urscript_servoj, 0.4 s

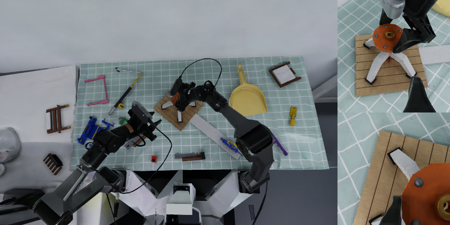R joints 32 108 -80 23 41 -46, 363 3 127, 22 45 -86, 90 -43 0, 72. L joints -34 57 -47 -19 36 24, 226 96 270, 51 -58 -64, -75 -66 0, 37. Camera 0 -11 1062, 30 6 -95, 1 -100 -6
servoj([0.5669, 1.8884, -1.4038, 0.4092, 0.7082, -0.7993]) # right
rq_move(71) # right
servoj([-0.5891, 0.9978, -0.8288, -0.3334, 0.6363, 0.4202]) # left
rq_move(160) # left

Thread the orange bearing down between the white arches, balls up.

servoj([0.5681, 1.8966, -1.3942, 0.4148, 0.6929, -0.8055]) # right
rq_move(177) # right
rq_move(159) # left
